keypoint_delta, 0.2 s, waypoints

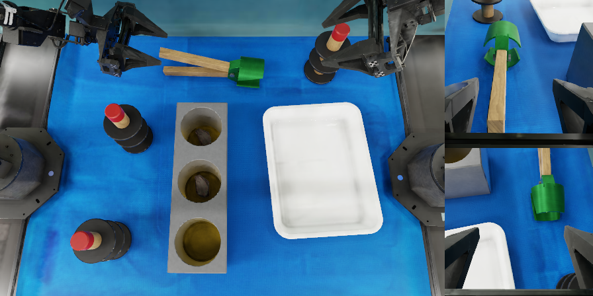R 175 426 312, -75 65 10, 14 1 99, 70. L -139 539 385, 98 16 -14, -13 -4 -99, 62. Camera 676, -1 96 29, 100 1 0

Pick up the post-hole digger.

R501492512495493499493492500 L498510508504483509500480501
